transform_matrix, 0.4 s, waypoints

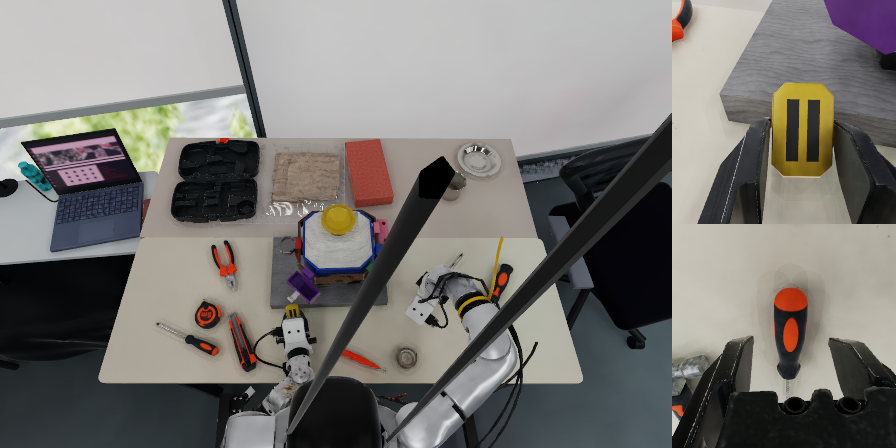R 319 -245 58, 16 -15 -98, 66 75 0, 46. L 268 101 46, 92 18 -34, 19 -98 -1, 30. Camera -2 0 981, 49 -1 -87, -1 -100 0
right matrix: -0.731 0.662 0.164 0.319 0.646 0.749 -0.146 -0.245 -0.220 0.000 -0.976 0.058; gripper: 0.046
left matrix: 0.334 0.190 0.923 0.268 0.058 -0.982 0.181 0.101 0.941 -0.007 -0.339 0.046; gripper: 0.030

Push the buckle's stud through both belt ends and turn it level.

left matrix: 0.270 0.107 0.957 0.251 -0.005 -0.994 0.113 0.123 0.963 -0.035 -0.267 0.081; gripper: 0.000
